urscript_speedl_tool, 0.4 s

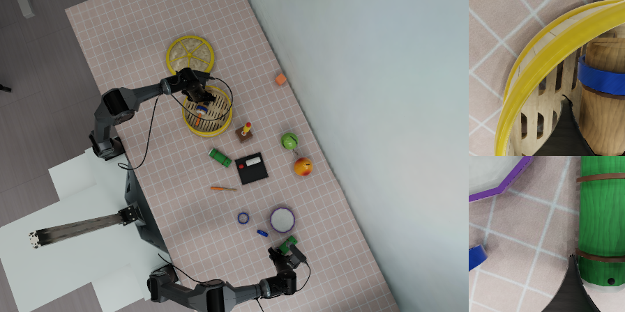R 191 1185 -273, 3 98 19, 66 12 -74, 44. L -136 1145 378, 12 99 -5, 95 -13 -30, 46. Camera 1199, 0 99 12, 100 0 0

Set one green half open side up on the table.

speedl(in_tool([0.002, 0.001, 0.001, -0.01, 0.00, -0.01]), a=5) # right
rq_move(177) # right
speedl(in_tool([0.001, 0.002, -0.084, 0.00, 0.02, -0.01]), a=5) # left
rq_move(138) # left
